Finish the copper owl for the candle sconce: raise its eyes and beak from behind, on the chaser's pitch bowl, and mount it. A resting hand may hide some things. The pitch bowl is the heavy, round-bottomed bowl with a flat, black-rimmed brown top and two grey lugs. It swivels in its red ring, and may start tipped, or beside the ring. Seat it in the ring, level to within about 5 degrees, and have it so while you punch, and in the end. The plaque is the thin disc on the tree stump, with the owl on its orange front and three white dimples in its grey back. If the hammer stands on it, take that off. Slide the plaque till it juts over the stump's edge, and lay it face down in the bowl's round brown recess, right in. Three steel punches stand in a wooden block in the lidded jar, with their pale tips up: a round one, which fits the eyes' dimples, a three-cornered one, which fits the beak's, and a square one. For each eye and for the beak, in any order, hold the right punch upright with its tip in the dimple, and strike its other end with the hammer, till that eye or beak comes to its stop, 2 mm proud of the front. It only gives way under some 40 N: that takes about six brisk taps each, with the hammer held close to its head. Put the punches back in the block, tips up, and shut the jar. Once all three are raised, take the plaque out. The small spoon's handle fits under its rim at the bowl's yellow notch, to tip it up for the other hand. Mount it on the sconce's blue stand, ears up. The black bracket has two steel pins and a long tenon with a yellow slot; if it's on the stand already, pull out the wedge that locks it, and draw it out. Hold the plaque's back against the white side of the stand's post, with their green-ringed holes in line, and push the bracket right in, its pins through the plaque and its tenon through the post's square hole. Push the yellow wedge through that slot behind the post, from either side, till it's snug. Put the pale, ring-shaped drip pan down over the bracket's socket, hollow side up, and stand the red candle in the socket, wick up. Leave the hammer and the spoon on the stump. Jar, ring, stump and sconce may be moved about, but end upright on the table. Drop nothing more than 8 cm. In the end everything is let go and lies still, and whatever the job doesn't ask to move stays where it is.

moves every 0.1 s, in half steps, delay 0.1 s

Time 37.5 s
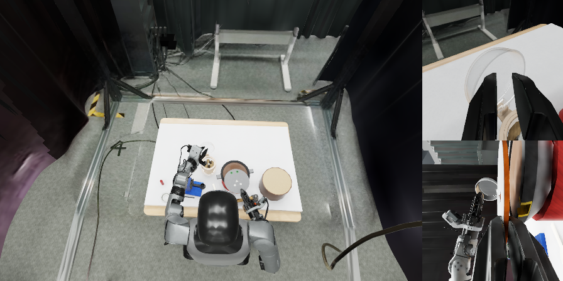C560 R535773342459496591496600502004e555748263 L493759391556525579582500442013e459747309

L498496500500500498495
L500498500500500498495
L500498500500500500495
hold
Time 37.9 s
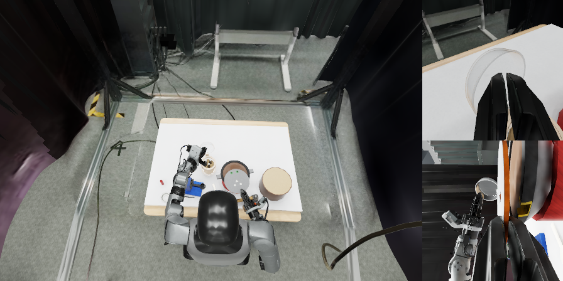C560 R535773342459496591496600502004e555748263 L493759391556525579582500443002e459747309

hold
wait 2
R502508504 L480496476
R507516509 L462492453498500500500
R507522509 L458486451
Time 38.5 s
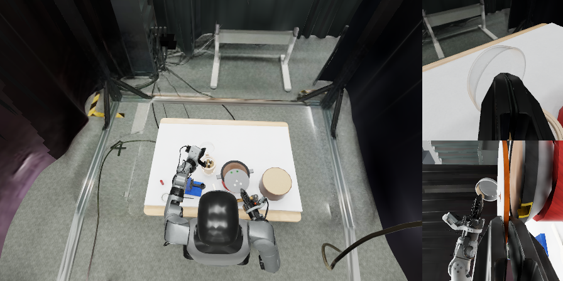C560 R535774342459496591496600503004e555748264 L491759389555526579582501443000e458747307

R504522502 L458484453498498498500
R502518498 L448492454496496500500
R500514498 L438500449494496502500
R498510500 L440498455494496502500
